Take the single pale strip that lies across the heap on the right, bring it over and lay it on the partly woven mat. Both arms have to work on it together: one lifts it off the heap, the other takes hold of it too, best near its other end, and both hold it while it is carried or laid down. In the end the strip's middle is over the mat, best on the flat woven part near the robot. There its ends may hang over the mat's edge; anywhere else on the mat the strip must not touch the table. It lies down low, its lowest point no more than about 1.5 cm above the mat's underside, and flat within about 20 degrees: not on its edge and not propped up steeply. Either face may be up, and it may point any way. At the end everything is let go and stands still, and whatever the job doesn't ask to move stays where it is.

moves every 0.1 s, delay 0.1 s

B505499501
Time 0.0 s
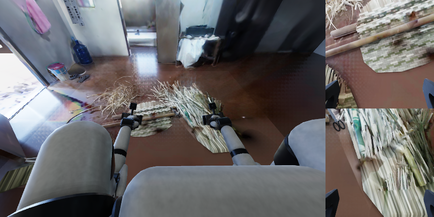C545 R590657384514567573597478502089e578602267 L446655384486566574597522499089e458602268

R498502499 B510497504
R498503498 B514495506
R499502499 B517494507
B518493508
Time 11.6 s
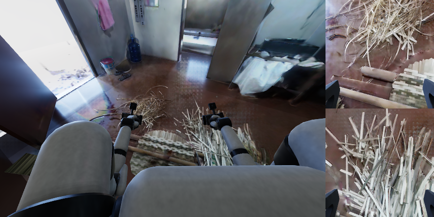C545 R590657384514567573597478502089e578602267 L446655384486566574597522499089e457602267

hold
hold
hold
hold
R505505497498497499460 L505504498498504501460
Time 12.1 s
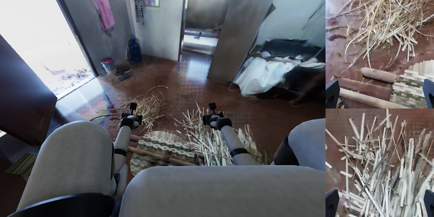C545 R590657384514567573597478502089e579602267 L446655384486566574597522499089e457602267

R510510493495495497460 L510509496497508503460
R519518488492492495467 L516515493494513505467
R522521487491489495487 L517518492493516506487
R525521487491488494500 L517518492493517507500
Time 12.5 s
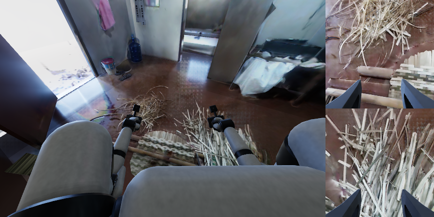C545 R594663380510573568596475512041e583600267 L452660382493570571596525485041e455601267

R525520487491489493500 L515518492493516507500
R523520488491489494500 L517518492493516506500
R523520488491488495500 L517517493494517506500
R525520487491488494500 L517517493494517507500
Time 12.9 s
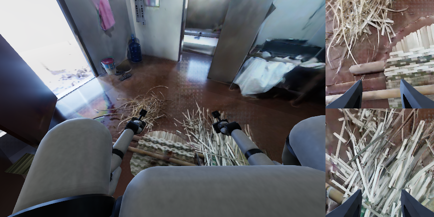C545 R603672374505581559591471531040e591595268 L460668378502577564587530460040e450597269

R525520487491489494500 L516518493493516507500
R524521488491489494500 L517518493493516506500
R524520488491489494500 L518518494493517506500
R523520489491489495500 L517519493493517506500
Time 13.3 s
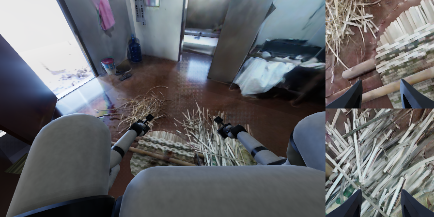C545 R613682368504588548582470549040e594590273 L468676374510583555572532438040e449594273

R521521490491489495500 L518518493494516506500
R518521491492489496500 L522518494494516505500
R515520493492489497500 L524519494493517505500
R510514499496493498500 L512513499497510504500
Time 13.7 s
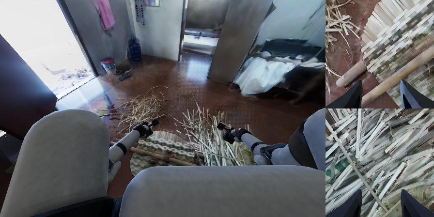C545 R623690361504593536570472566040e591586283 L476682370514589543552530420040e450591278

R513520494495494497500 L508518497497509504500
R513526490493491497500 L513522492494513506500
R509523491494494498500 L510518494495510504500
R507526489494494498500 L509520496496509504500
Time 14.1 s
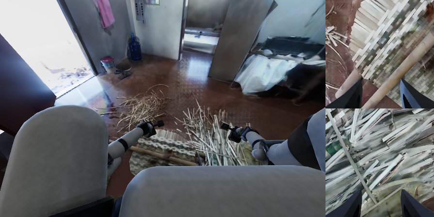C545 R631688359507595529562473574040e590584285 L482681368516592535536527411040e450588281

R503519494496494499500 L504514498497506503500
R511520491495494497500e497524500 L510517496496509504500
R511515495496496498500e498519501 L507513496497506503500
R503512498497498500500 L503509499499504502500
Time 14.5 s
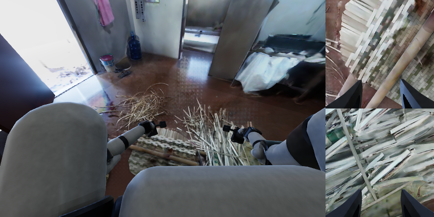C545 R635688355508597523555476580040e590585285 L485679366515595529525524406040e449585284

R503518494496494498500 L509514498497507503500
R507514496497495498500 L508512497497507502500
R515519491495494497500 L511518496497509503500
R512515495496495498500 L509513497498507502500
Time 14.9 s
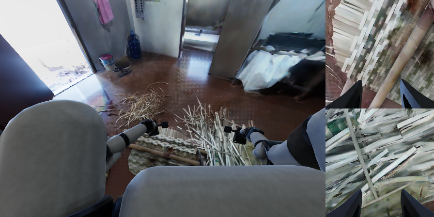C545 R636688353508598519549479584040e591585285 L488678365514596524517522404040e449584285

R508513498497497499500 L506510498498504501500
R511516495496495497500 L510515497497507503500
R511513497496496498500 L506514497497506503500
R515519491495495497500 L510520495496509503500
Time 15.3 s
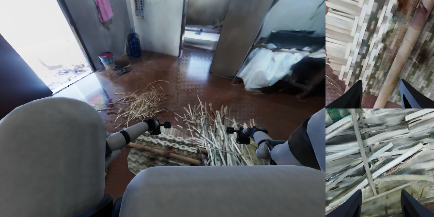C545 R640686351510598514544483588040e593583285 L492675364513597519507518402040e449581287

R510516497497495498500 L508514497498506502500
R510515496497496498500 L506512499499505502500
R512520493496495497500 L512519496497508503500
R510516496496495498500 L507516497497506503500
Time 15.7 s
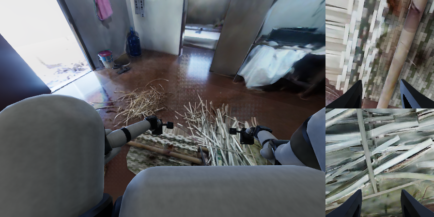C545 R644684349512599510538486591040e595582284 L495673362512598515498515401040e449579289

R511522493495495497500 L512521496497507502500
R511516497497497499500 L509515498498505501500
R512519496496496499500 L510517497498507502500
R513522495497495497500 L513523495497508503500
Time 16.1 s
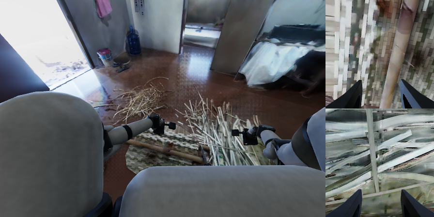C545 R648682346514599505532490594040e596581284 L498670360510599510489511401040e450577291

R511519497497497498500 L508518498498505502500
R510521498497497499500 L510520497498505501500
R511522497497497499500 L510520497498505502500
R511522497497497499500 L509522496498505502500
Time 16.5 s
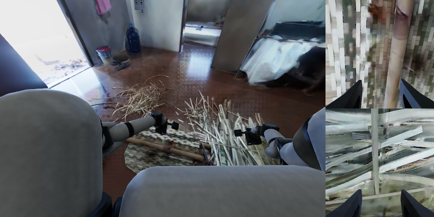C545 R651679345517599503527493596040e597580284 L502667359508600506482507402040e451574293

R510519497497498499500 L509519497499504501500
R507516499 L507515499
R506512500499499499500 L504513499500502501500
R505510500 L502511498
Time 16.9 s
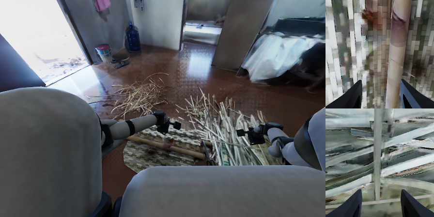C545 R654677344517598500525495597040e598579284 L504664358507600504477506403040e451573294

R504508500 L503509499
R504508500 L503508500
R503508500 L502509499
R504507500499499499500 L503508498499501501500
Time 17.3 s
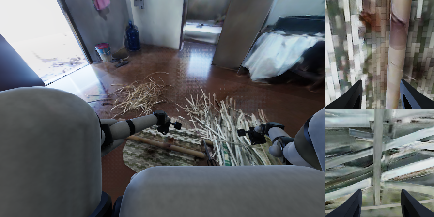C545 R655676344518598500524496597040e599578284 L505664357506600504477505403040e451572294

R503504500 L502506499
R502502500 L502502500
hold
hold
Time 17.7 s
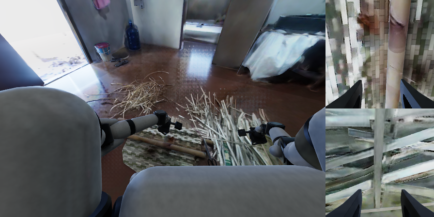C545 R655676343518598500524496597040e599578284 L506663357506600503476504403040e452572295

hold
R502499500
hold
hold
hold
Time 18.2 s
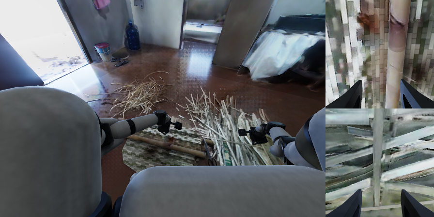C545 R656675344519598500524496597040e599578284 L506663357506600503476504403040e452572295

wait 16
R499504500500500500495
R498507500500501500495
R496509500500501501495
R495511499501502501500 L501502500
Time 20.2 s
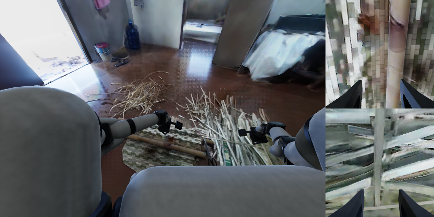C545 R656675343519598499523496597035e599578284 L506662357506600503475505403040e452572295

R495510500 L499503499
R497509500 L499502500
R497511499 L499502500
R497512499
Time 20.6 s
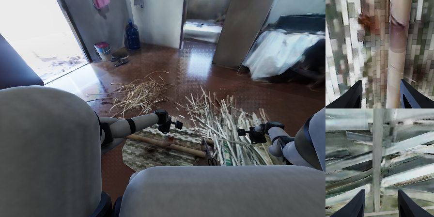C545 R655676344518598500524496597034e599578284 L506661357506600503475505403040e451571295

R497513498
R497513498500502500500
R498513499
R498513500
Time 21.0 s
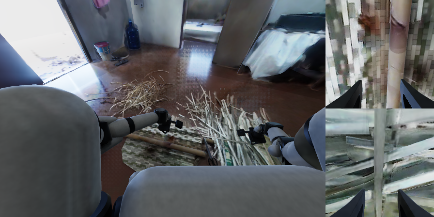C545 R655677344518598499525496597034e598579284 L506659357506600503475505403040e451570295

R499513500
R499512500
R499512499
R500511499
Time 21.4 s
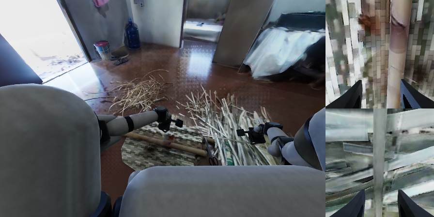C545 R654677344518598499526496597034e598579284 L506656357506600503475505403040e449569295

R501511499
R501511499
R501508499501501500495
R501505499501501500495
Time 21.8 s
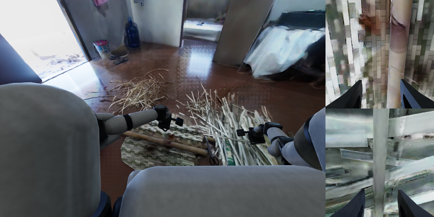C545 R654677344518598499526496597033e598578284 L506653357506600503475505403040e448567296

R500502500500501500495
R500501500500500500495 L500498500
R500501500500500500495
R499502500500500500495
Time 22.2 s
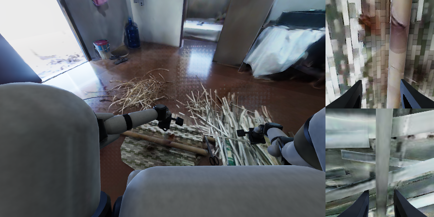C545 R655677343518598499527496596025e598579284 L506653357506600503475505403040e448567296

R500501501500500500495
R500500502501500500495
R500501501501500500495
R500501502501500500495
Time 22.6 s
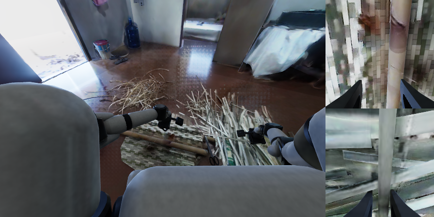C545 R655678343518598499527496596017e598579284 L506653357506600503475505403040e448567296

R500501501500500500495
R500501501500500500495
R500501500500500500495
R500502499500500500495
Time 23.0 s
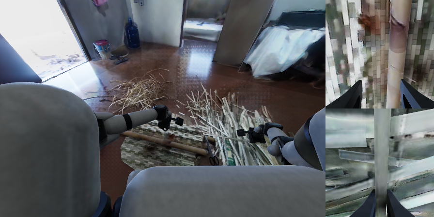C545 R655677344519598500527495596011e598578285 L506653357506600503475505403040e448567296

R499502499500500500495
R500501499500500500495
R500502499500500500508e500504497
Re500507494
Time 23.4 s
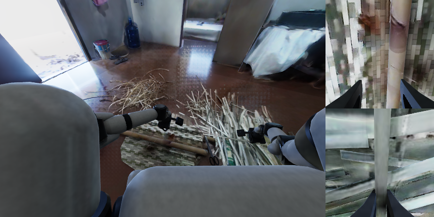C545 R655677344518598500527495596010e598578285 L506653357506600503475505403040e448567296

R499503497
R501501498
R500501500
hold
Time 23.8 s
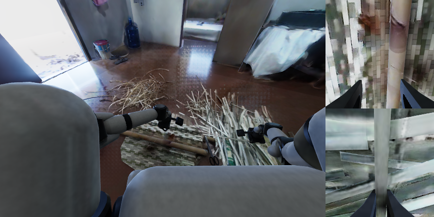C545 R654677343518598500527495596010e598579284 L506653357506600503475505403040e448567296

hold
R500500500e501503497
R500497501501501502500e502507492
R503491501503502504500e503512485
R504485501505502506500e504516478
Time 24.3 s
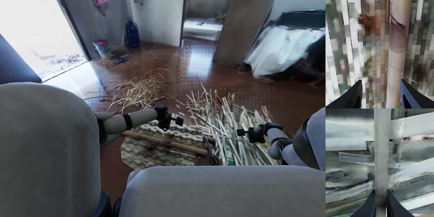C545 R654676344516599501528494596010e598581282 L506653357506600503475505403040e448567296

R506480498504501506500e505516475
R506476494504499505500e505515473
R506471493504498503500e504516470
R506472490503497501500e503514472
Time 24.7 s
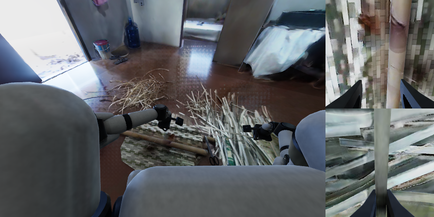C545 R656666344509599509530489595010e600587272 L506653357506600503475505403040e448567296

R502479489501497501500e502510478
R500487492e501506486
R499495497e500503494
hold
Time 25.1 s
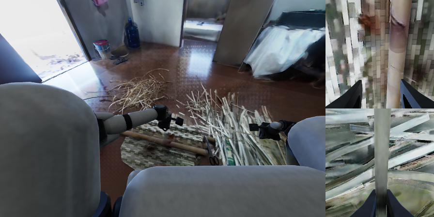C545 R657658341507599511528488595010e601590265 L506653357506600503475505403040e448567296

hold
hold
hold
hold
hold
